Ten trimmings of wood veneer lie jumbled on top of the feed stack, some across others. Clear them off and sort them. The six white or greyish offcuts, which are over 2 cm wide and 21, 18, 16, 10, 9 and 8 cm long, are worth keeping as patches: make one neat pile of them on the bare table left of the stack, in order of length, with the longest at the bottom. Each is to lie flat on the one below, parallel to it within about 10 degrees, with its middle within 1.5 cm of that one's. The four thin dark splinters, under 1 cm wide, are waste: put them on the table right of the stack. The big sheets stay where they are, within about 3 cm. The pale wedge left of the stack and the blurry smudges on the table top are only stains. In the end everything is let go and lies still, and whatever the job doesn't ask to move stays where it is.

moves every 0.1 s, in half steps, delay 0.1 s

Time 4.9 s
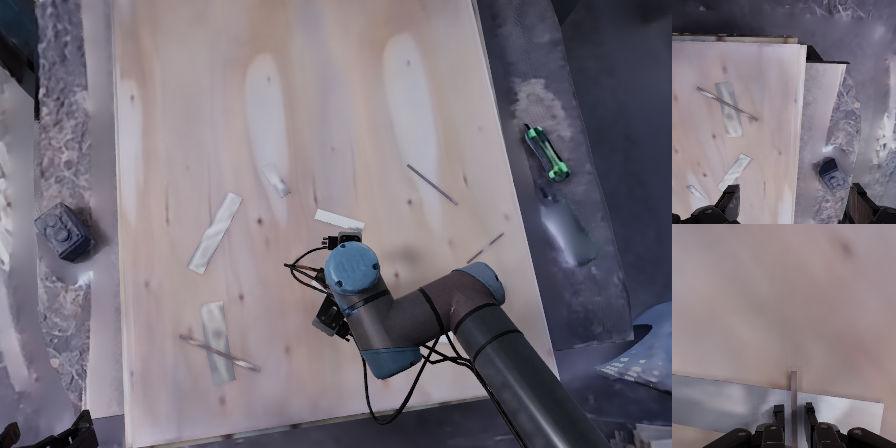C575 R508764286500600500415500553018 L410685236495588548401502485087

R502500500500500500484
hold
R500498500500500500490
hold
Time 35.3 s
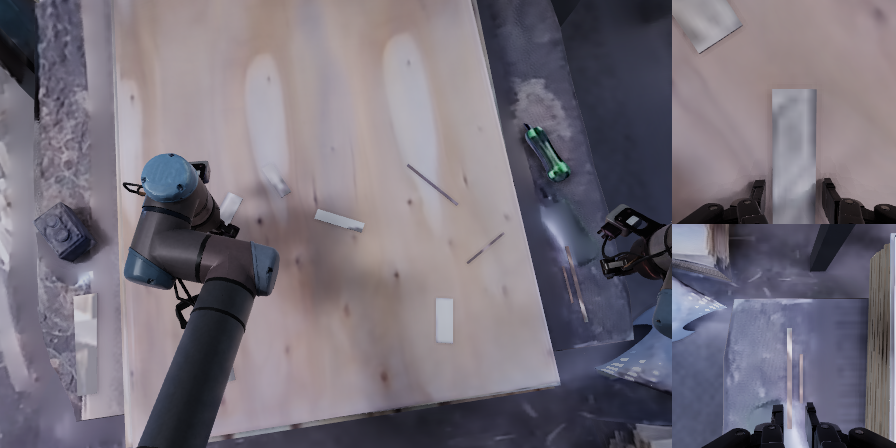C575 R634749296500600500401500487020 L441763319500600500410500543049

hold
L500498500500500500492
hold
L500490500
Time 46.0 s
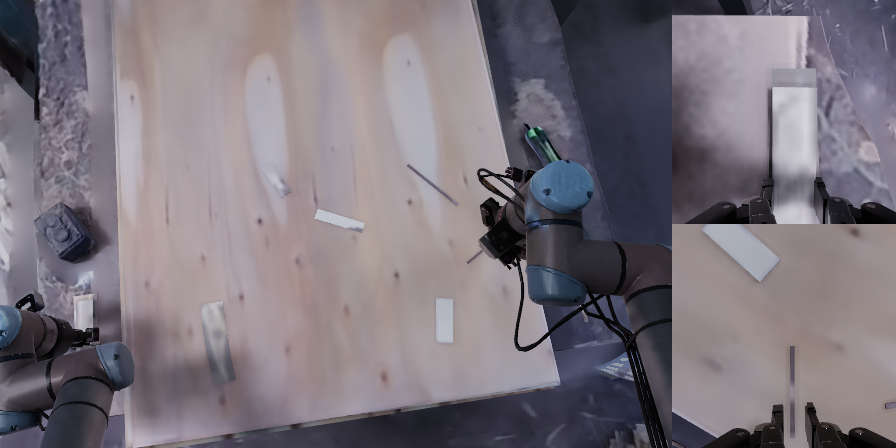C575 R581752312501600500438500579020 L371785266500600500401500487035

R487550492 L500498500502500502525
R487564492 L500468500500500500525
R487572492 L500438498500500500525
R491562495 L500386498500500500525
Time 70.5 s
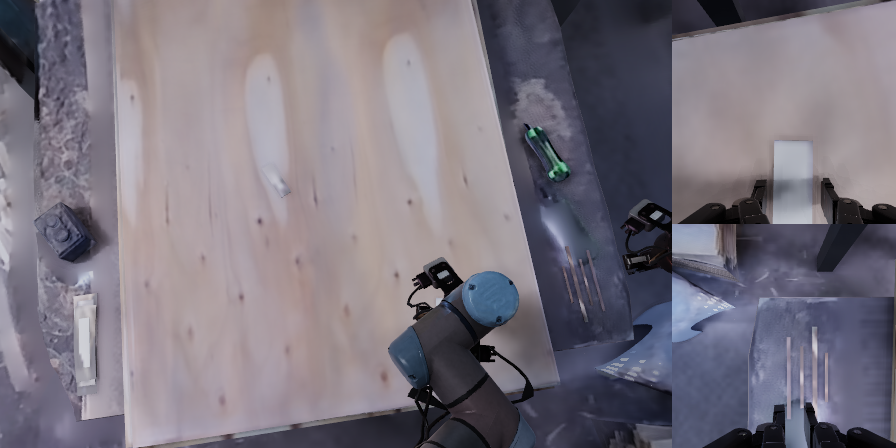C575 R644749298500600500401500487018 L556763274499600500400499506047

L502504498
hold
hold
hold
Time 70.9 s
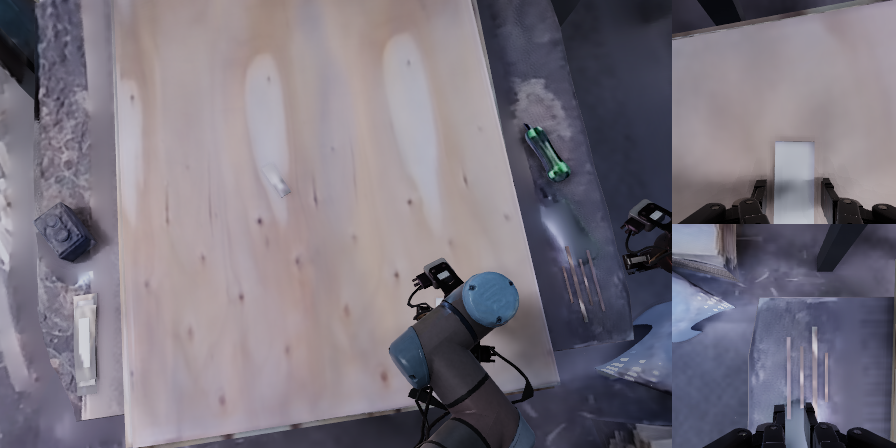C575 R644749298500600500401500487018 L556764274499600500400499506047

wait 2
L498498500500502500485
L498498500500502500485
L498498500500502500485
hold
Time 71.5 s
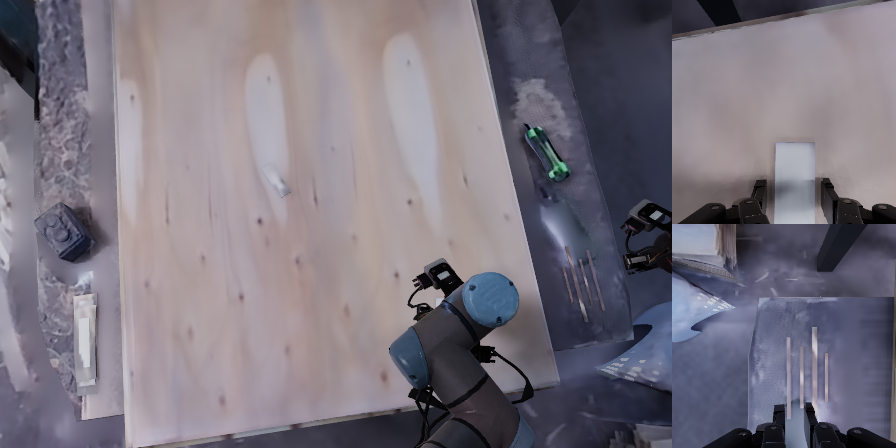C575 R644749298500600499401500487018 L556764274499600500400499506044

L500498500500500500491
L500498500
L500490500
L500482500
L496464501
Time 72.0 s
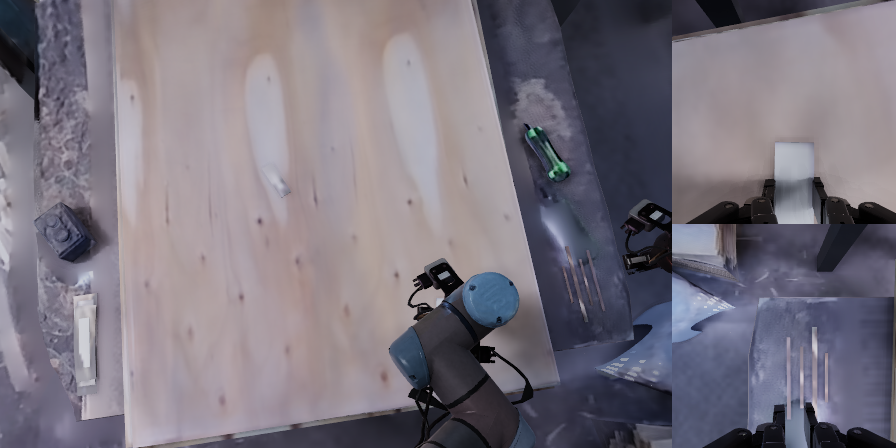C575 R644749298500600499401500487018 L556764274499600500400499507032

L492446501
L476438500
L462438500
L455450501
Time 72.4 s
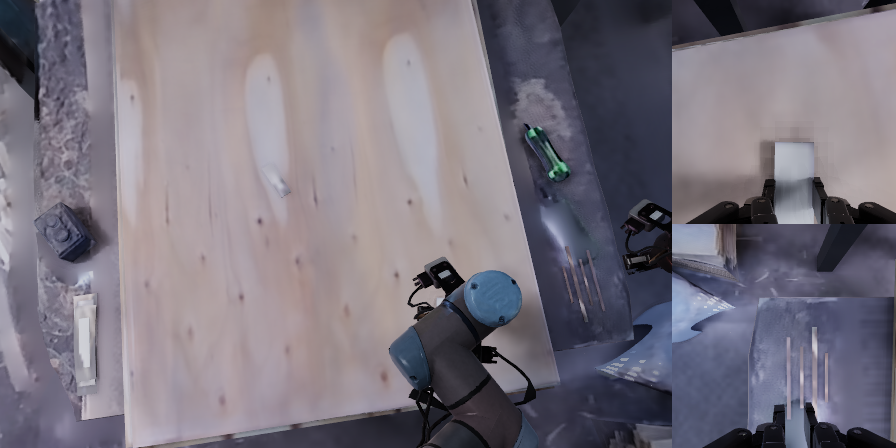C575 R644749298500600499401500487018 L555759273499600500400499507032

L454462499
L464478500
L474486500
L486492500
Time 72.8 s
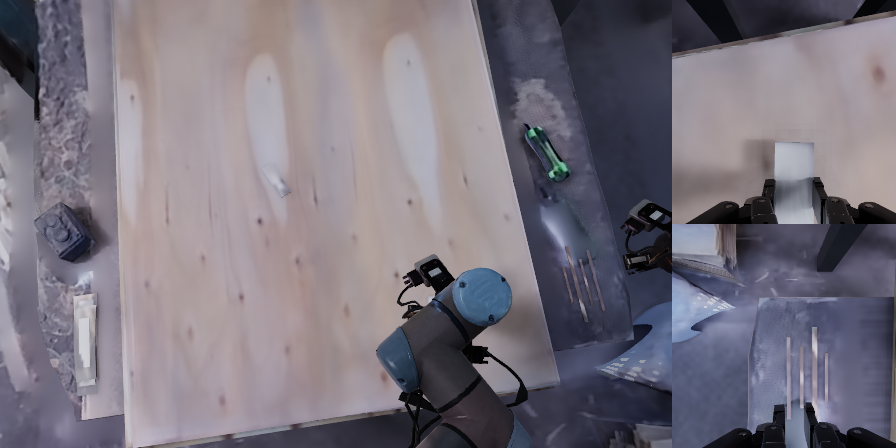C575 R644749298500600499401500487018 L550754273499600500400499507032

L492496501
L496496501
L498498502
hold
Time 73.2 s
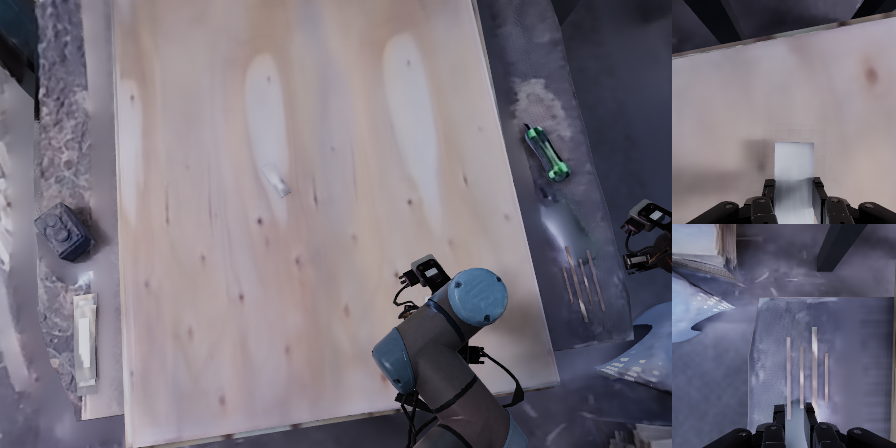C575 R644749298500600499401500487018 L549753273499600500400499506032

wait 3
L462500498500500500468
L422500496500498500468
L367500494500498498468
L323500493500496498490
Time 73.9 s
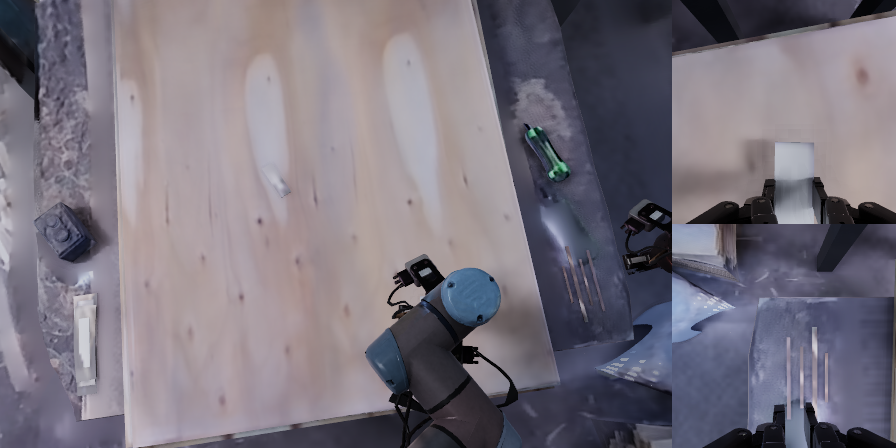C575 R644749298500600499401500487018 L545753273499600500400499506032

L293500490
L273500489500494500490
L265500488500492500490
L261500487500492500490
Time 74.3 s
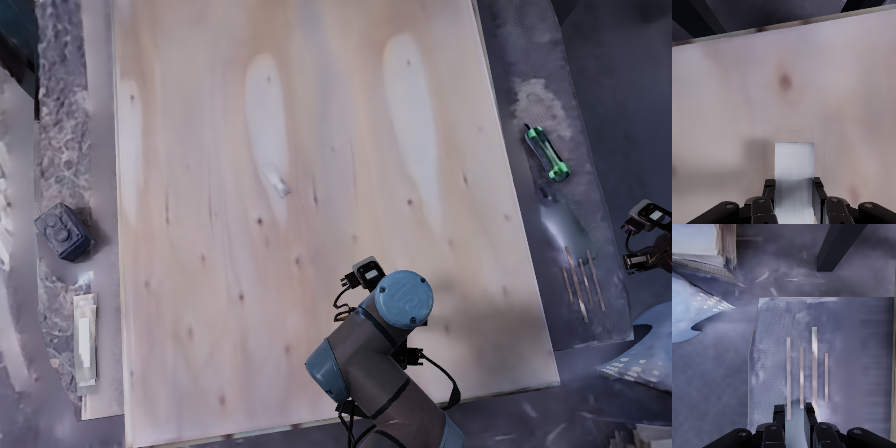C575 R644749298500600499401500487018 L521753272500600500400500504032

L259500487500492500490
L257500487500492500490
L257500487500490500490
L257500487500490500490
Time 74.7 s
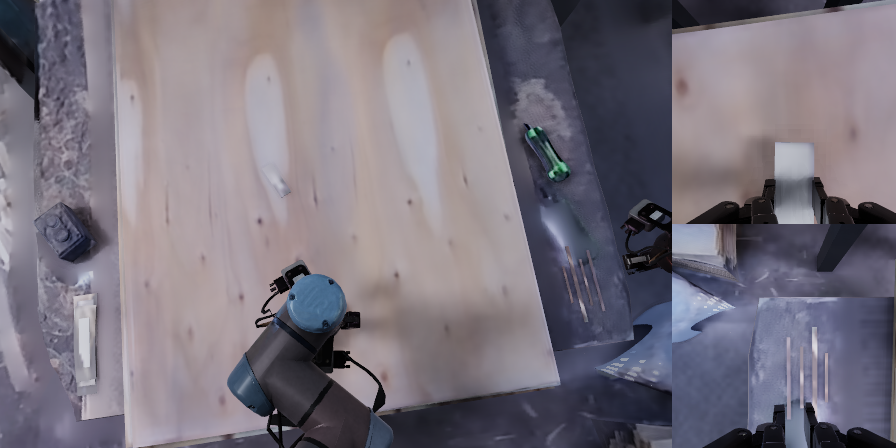C575 R644749298500600499401500487018 L492753271500600500400500501032

L257502487500490500490
L257502487500490500490
L257502487500490500490
L257500487500490498490
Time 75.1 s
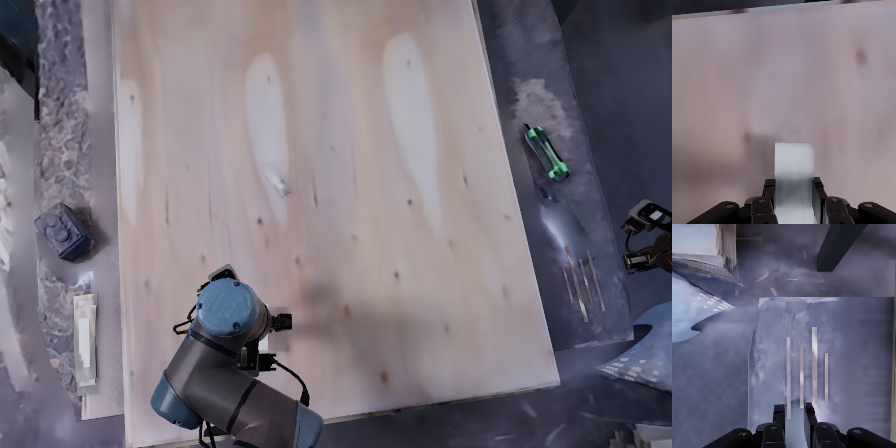C575 R644749298500600499401500487018 L463753270499600500400499496032

L257500487500490498490
L257500487500492498490
L259500485500492500490
L259500485500492500490
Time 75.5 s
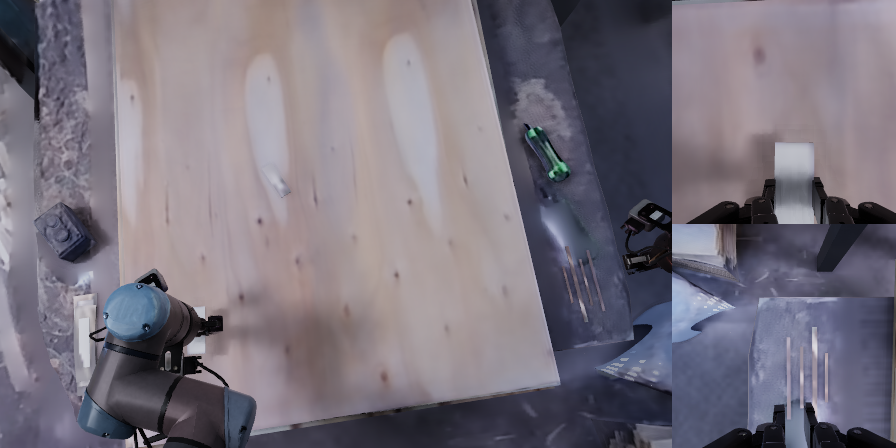C575 R644749298500600499401500487018 L433753269500600500400500492032

L257500487500492500490
L257500489500492500490
L257510487500494500490
L257520487
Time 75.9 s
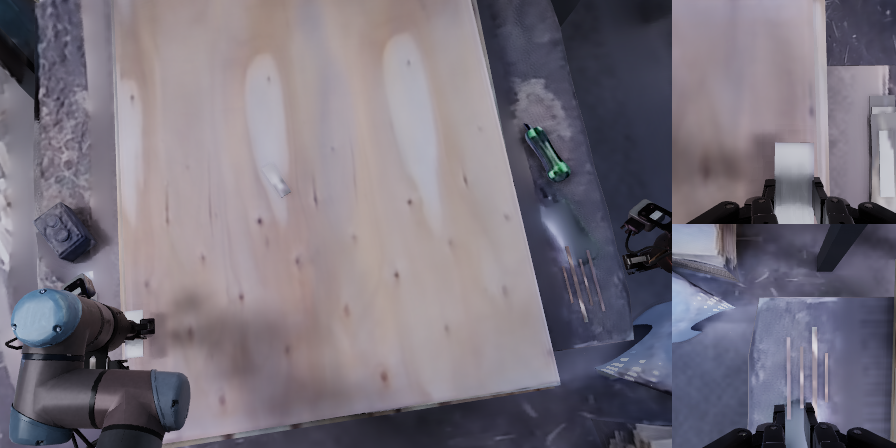C575 R644749298500600499401500487018 L404753267500600500401500489032

L285566489
L313608491
L369638494
L418652495
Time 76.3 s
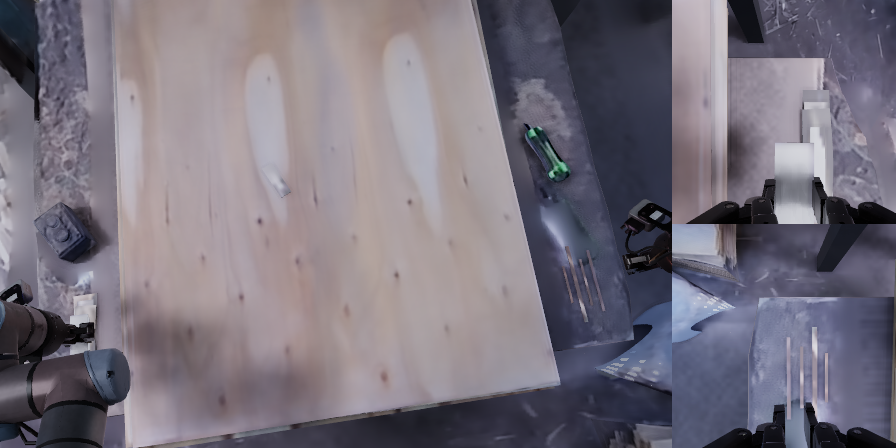C575 R644749298500600499401500487018 L381757266500600500401500487032

L456638495
L478618497
L490590498
L496568499
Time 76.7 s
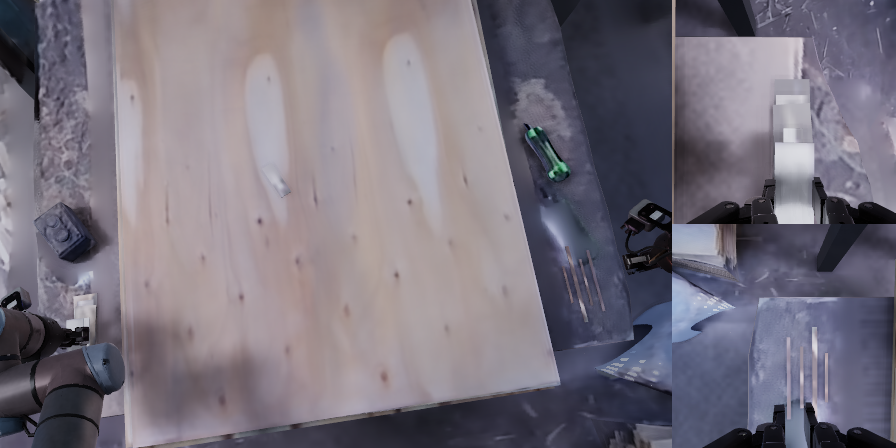C575 R644749298500600499401500487018 L371775266500600500401500487032

L498550500
L500536500
L500524500
L500516500
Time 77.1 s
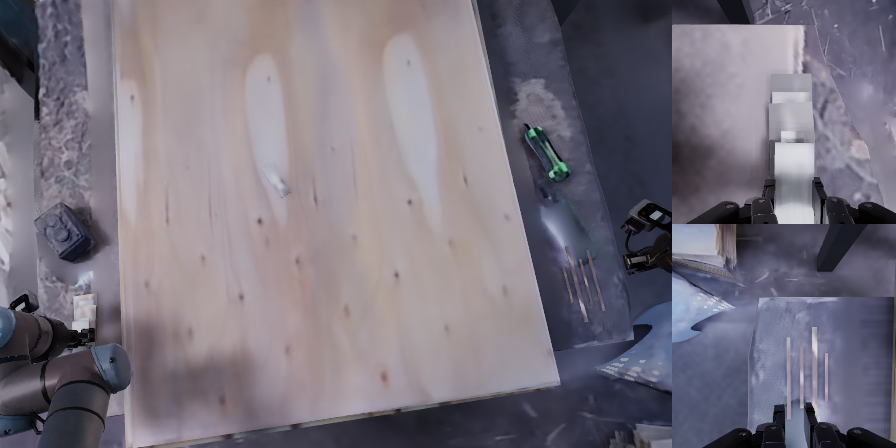C575 R644749298500600499401500487018 L370781266500600500401500487032

L500510500
L500508500
L502506500
hold
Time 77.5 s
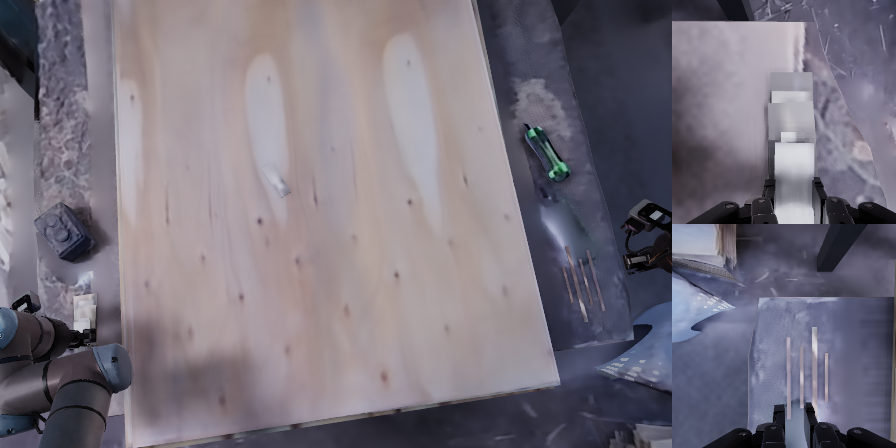C575 R644749298500600499401500487018 L370783266500600500401500487032

hold
hold
hold
hold
L500498500500500500514
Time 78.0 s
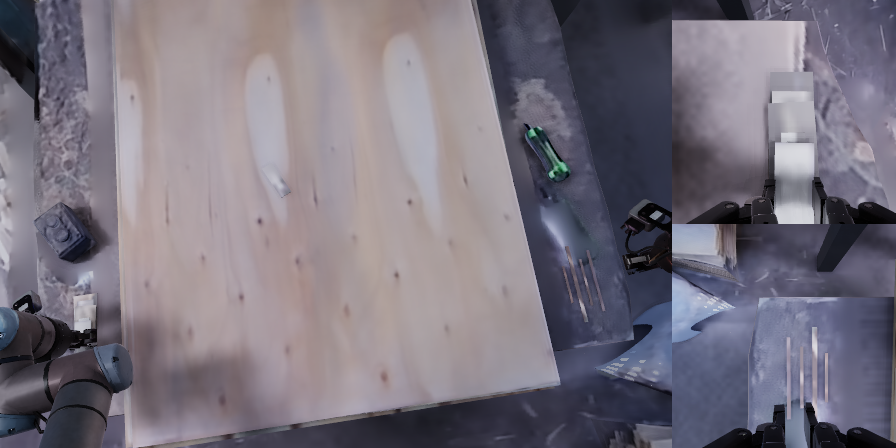C575 R644749298500600499401500487018 L370783266500600500401500488032

L500498500500500500514
L500464500500500500514
L500430500500500500514
L500374502500498500514
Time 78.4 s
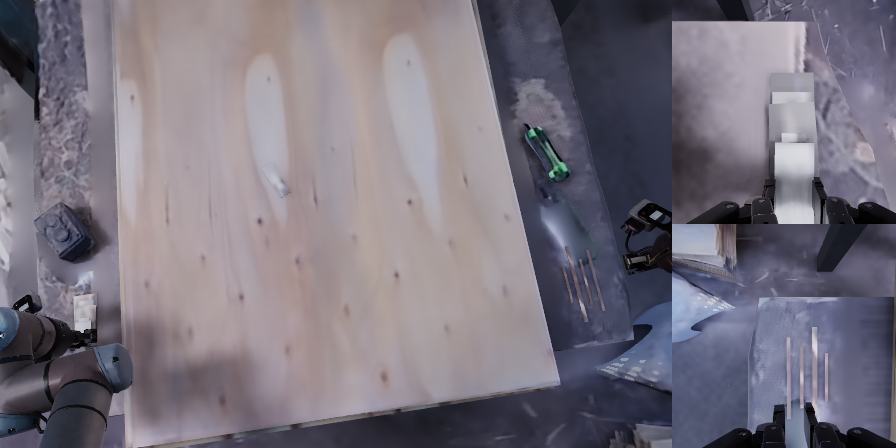C575 R644749298500600499401500487018 L370782265500600500401500488038

L501328504
L534316528500494500500
L565316553500492500500
L608358586500488500500
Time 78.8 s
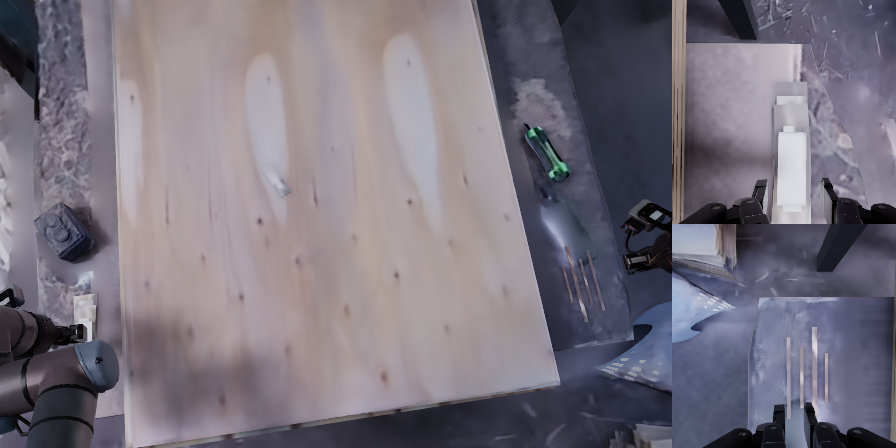C575 R644749298500600499401500487018 L371768266500600500401500487046

L641398611502484500500
L662440628502480500500
L677468639502478500500
L684490644500476500500
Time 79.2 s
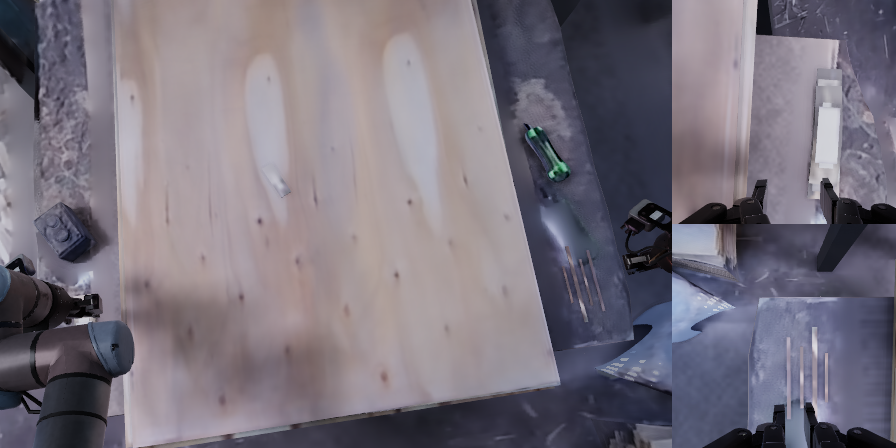C575 R644749298500600499401500487018 L384752277500600500402500482046

L688500648500474500500
L689504649500474500500
L689506649500474500500
L689508649500474500500
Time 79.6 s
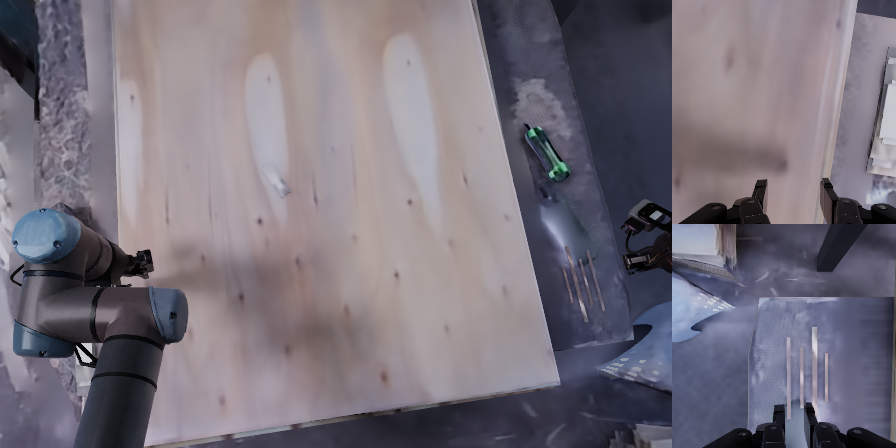C575 R644749298500600499401500487018 L408750296500600500404500470046

L689508649500474500500
L691508651500474500500
L691508651500474500500
L691508651500474500500
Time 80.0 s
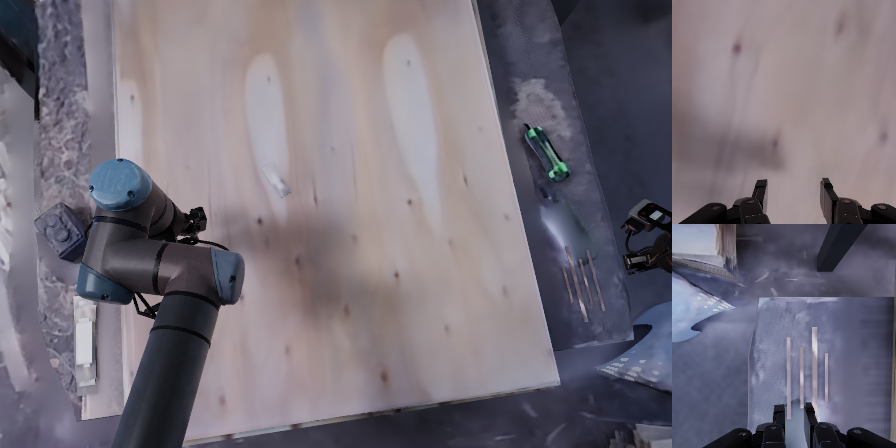C575 R644749298500600499401500487018 L431751315500600500408500460046

L689510649500476500500
L686514644500478500500
L681518641500482498500
L652534619500486498500
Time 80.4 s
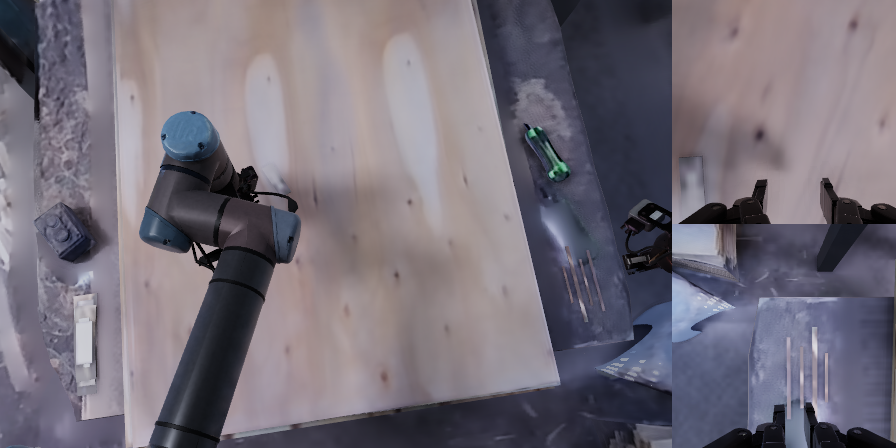C575 R644749298500600499401500487018 L453752333499600500413500451046

L623546596500488500500
L583554563500492500500
L552556540
L529548523
